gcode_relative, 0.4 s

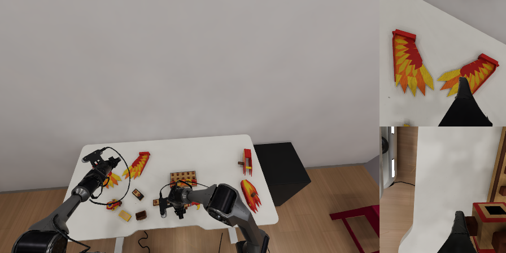R 217 -11 98, 10 -1 -99, 98 15 10, 53. L 392 315 275, 67 14 -73, 41 -89 20, 43. Camera -61 -56 1073, 63 -4 -77, -8 -100 -1

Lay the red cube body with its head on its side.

T1 G91 G1 X-5.0 Y18.8 Z-49.9 A-0.3 B4.3 C-4.9 S12.6
T2 G91 G1 X-38.8 Y33.7 Z-10.6 A0.9 B7.2 C8.7 S43.6
